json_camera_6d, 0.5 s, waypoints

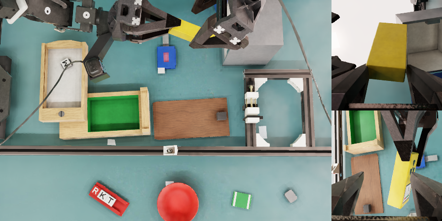R 56 -150 598, -62 35 70, 9 -85 51, 55. L 14 -154 665, 99 12 4, -4 2 100, 40. Camera 804, -1 -18 -98
{"right": {"position": [0.056, -0.150, 0.598], "rotation": [-0.777, -0.380, -0.501, 0.088, -0.855, 0.512], "gripper": 0.055}, "left": {"position": [0.014, -0.154, 0.665], "rotation": [-0.124, 0.992, -0.024, -0.041, 0.019, 0.999], "gripper": 0.040}}

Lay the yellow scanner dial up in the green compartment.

{"right": {"position": [0.055, -0.150, 0.594], "rotation": [-0.773, -0.380, -0.509, 0.083, -0.855, 0.512], "gripper": 0.056}, "left": {"position": [-0.014, -0.145, 0.630], "rotation": [-0.134, 0.611, 0.780, 0.165, -0.763, 0.625], "gripper": 0.000}}
